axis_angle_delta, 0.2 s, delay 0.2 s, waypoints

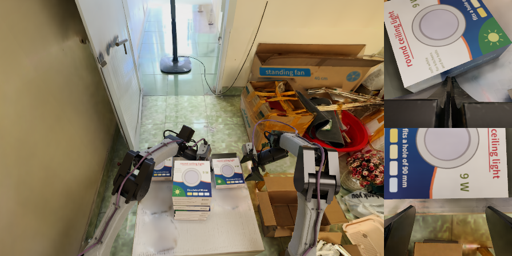R 395 -240 28, -4 80 -60, 100 4 -2, 86. L 401 -86 25, -34 -89 -32, -94 35 0, 0. Camera -60 16 835, 66 -2 -75, -1 -100 2

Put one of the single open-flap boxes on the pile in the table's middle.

right position: 0.0 0.5 -0.3; rotation: 0.58 0.38 0.72 1.3; gripper: 8.7
left position: 0.0 0.0 0.1; rotation: 0.33 0.77 0.55 0.8
